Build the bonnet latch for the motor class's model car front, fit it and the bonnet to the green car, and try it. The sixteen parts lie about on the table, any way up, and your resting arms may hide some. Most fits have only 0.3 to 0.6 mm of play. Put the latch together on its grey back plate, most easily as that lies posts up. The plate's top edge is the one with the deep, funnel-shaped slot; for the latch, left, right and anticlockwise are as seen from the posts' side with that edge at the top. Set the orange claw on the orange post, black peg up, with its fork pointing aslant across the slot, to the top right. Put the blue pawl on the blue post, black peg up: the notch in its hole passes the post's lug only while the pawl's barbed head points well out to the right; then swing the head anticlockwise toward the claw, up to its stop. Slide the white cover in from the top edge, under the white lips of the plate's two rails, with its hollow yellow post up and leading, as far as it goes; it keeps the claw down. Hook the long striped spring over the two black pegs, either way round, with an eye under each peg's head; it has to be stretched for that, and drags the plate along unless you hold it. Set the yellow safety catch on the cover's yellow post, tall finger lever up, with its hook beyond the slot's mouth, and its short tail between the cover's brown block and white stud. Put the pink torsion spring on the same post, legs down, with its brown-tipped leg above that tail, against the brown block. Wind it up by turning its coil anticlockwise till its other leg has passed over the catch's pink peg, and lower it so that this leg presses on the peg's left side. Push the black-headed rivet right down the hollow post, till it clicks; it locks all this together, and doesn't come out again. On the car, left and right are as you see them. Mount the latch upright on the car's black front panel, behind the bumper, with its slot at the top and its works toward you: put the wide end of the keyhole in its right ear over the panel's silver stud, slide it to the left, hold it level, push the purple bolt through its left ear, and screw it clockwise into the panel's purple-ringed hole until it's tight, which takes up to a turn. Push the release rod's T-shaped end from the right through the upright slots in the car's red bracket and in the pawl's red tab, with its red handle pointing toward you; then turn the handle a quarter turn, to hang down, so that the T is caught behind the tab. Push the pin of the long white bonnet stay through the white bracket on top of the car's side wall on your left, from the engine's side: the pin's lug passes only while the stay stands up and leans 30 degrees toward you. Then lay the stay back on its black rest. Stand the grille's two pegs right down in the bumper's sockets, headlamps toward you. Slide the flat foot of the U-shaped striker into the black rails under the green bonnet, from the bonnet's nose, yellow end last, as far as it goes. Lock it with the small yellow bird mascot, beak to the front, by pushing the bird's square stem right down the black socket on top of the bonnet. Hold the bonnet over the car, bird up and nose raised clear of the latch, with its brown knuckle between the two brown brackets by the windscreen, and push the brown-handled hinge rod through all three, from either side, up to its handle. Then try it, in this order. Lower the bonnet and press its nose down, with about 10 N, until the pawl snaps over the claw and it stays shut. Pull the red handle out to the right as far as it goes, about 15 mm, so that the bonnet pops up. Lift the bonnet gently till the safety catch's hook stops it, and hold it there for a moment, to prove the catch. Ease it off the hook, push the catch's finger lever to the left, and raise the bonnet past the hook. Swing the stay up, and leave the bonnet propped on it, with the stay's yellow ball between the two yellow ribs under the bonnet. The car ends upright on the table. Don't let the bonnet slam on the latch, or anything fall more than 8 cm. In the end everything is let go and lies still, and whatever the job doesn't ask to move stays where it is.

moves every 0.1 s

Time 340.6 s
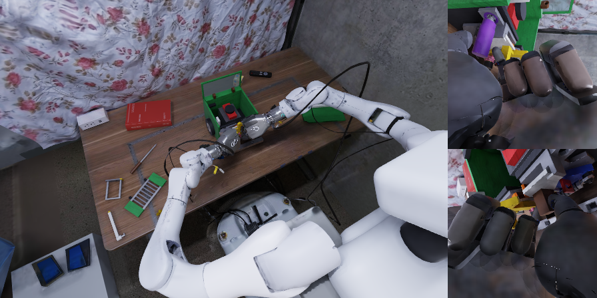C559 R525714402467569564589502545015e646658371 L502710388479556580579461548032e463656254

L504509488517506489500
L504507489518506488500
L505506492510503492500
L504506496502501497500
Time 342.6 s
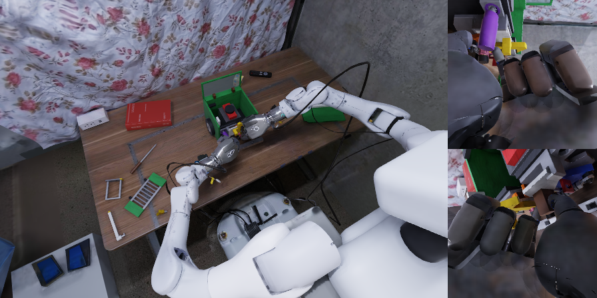C559 R525714402467569564589502545015e646658371 L503713386490542590576445535032e468663252

L503501506
L502499504e497498507
L502498502e497497505
L502496501
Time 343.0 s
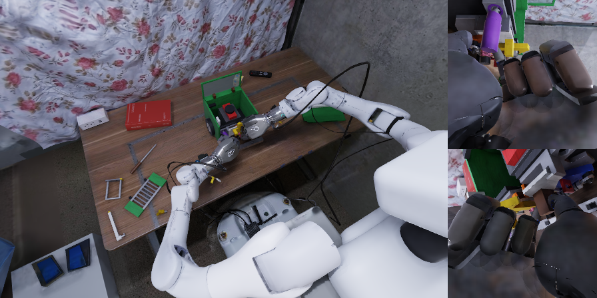C559 R525714402467569564589502545015e646658371 L503714387490543590576445535032e468663254

L502496501
L502496501
L502495501
L502496501
L502497501
L502497501
L502497501
L502497501
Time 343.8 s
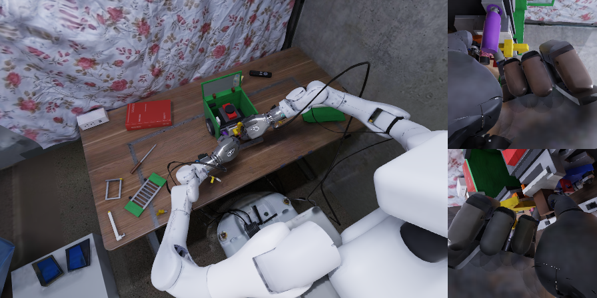C559 R525714402467569564589502545015e646658371 L503714387490543590576445535032e467663254

L502498501
hold
L500498501500501499496
L498497502
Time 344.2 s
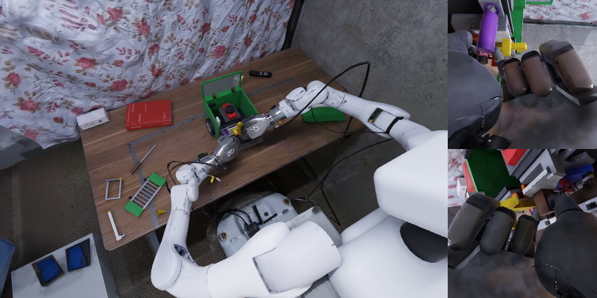C559 R525714402467569564589502545015e646658371 L503713388491542590576444534032e467663254

L498499502500500500469
L499500501500500500470
L500500500500500500483
L500500500500500500483
L500500500500500500483
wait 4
L500499501499500504490
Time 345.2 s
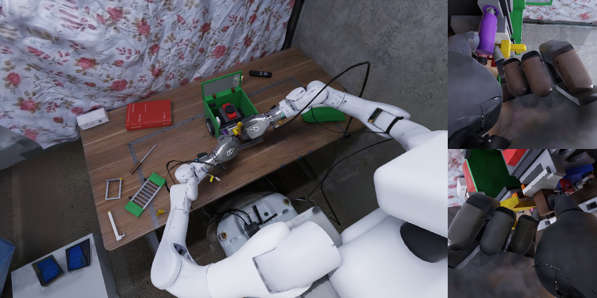C559 R525714402466569564589502545015e646658371 L503713388491542590576444534019e467663254

L499498501497500508490
L499498501495500512490
L498498502494500514490
L498498503494500515490
